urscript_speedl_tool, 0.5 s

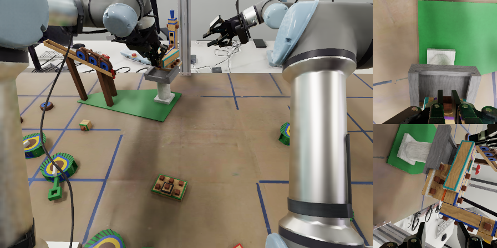R 90 337 925, -87 49 11, -50 -85 -16, 43. L -126 374 783, 9 95 29, -96 0 28, 13. Camera 587, 0 67 75, 100 1 0

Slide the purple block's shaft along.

speedl(in_tool([0.000, 0.000, 0.000, 0.00, 0.00, 0.00]), a=5) # right
rq_move(127) # right
speedl(in_tool([-0.005, 0.000, 0.002, 0.00, 0.00, 0.00]), a=5) # left
rq_move(255) # left
